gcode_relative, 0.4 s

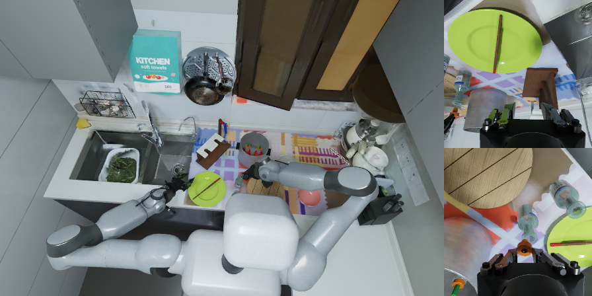R 488 -51 153, 35 31 -89, -68 73 -1, 26. L 437 238 171, 71 -41 -57, 50 87 0, 45. Camera -89 42 1349, 52 3 -85, 9 -100 2

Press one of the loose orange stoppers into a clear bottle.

T1 G91 G1 X-3.1 Y5.9 Z-4.1 A0.1 B0.1 C1.6 S15.5
T2 G91 G1 X0.0 Y0.0 Z0.0 A0.0 B0.0 C0.0 S46.1
